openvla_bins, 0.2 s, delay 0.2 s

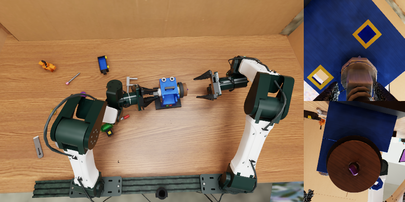R 201 -57 757, -96 14 22, 11 98 -14, 72. L 14 -30 755, 95 -19 26, -8 -92 -38, 27. Camera 785, 1 -37 -93

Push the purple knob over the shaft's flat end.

128 128 128 128 128 128 207 124 129 127 128 130 129 77
